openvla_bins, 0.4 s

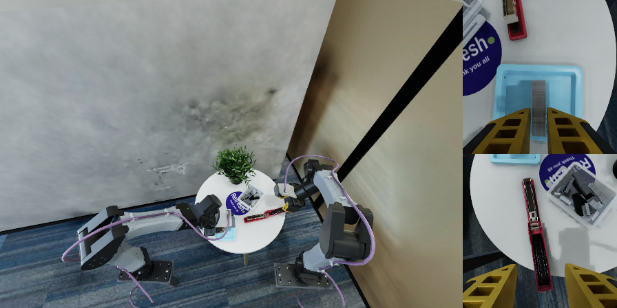R 226 210 814, -53 56 64, -4 -76 64, 42. L -39 314 822, 52 46 72, 4 83 -56, 11. Camera 884, -2 -64 -77

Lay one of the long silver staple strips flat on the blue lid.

128 128 128 128 128 128 116 126 137 137 123 122 134 12
